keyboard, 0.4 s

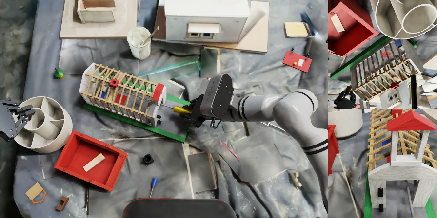R 56 794 264, -62 76 23, 34 0 94, 18. L -286 585 195, 62 58 53, -51 -20 83, 6. Camera 853, -1 95 32, 100 1 0

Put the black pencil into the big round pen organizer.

R> x18 L> a43 f38 k1 q8 l7 x6
